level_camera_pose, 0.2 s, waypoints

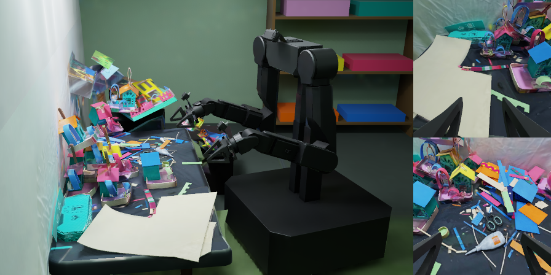R -139 653 1987, -87 37 -31, -34 0 94, 99. L 8 649 1567, -91 36 -20, -20 1 98, 49. Camera 810, 0 34 94, 100 0 0
R465663747413537469466500594099 L502662642409536480480501598049

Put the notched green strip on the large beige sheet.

L498666640410544498503512599046
